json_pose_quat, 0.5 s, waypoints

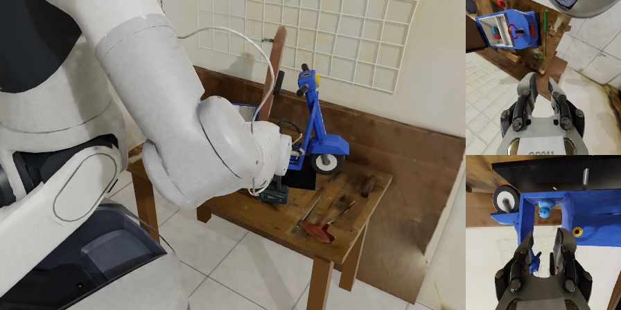R 431 -190 132, 72 48 -50, -55 83 1, 40. L 271 298 312, 15 -41 -90, -55 72 -42, 20. Camera -219 -780 684, 54 64 -55, 76 -65 0
{"right": {"position": [0.431, -0.190, 0.132], "rotation": [0.476, -0.248, 0.831, 0.147], "gripper": 0.040}, "left": {"position": [0.271, 0.298, 0.312], "rotation": [0.006, -0.300, 0.927, -0.225], "gripper": 0.020}}

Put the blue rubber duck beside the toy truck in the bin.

{"right": {"position": [0.447, -0.182, 0.122], "rotation": [0.478, -0.249, 0.830, 0.145], "gripper": 0.048}, "left": {"rotation": [0.005, -0.300, 0.927, -0.224]}}
